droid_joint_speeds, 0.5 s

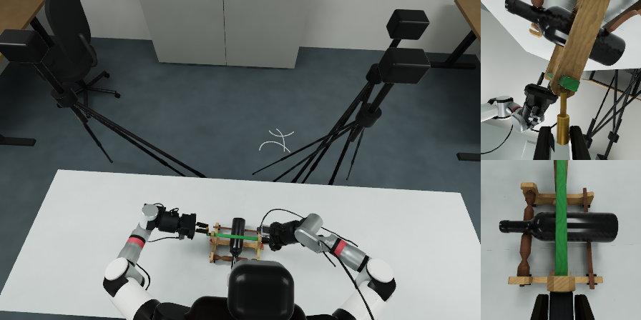R joints -66 -65 54 -103 87 -53 50, 352 -79 191, 2 69 -72, 100 -3 0, 23. L joints -49 61 -34 -61 142 79 -6, 373 196 226, -5 -85 -52, 91 18 -37, 11. Camera 72 29 1395, 50 2 -87, 7 -100 1

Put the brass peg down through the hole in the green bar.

[0.00, 0.00, 0.00, 0.00, 0.00, 0.00, 0.00, 1.00, -0.01, -0.04, -0.01, 0.07, 0.00, 0.03, 0.04, 1.00]
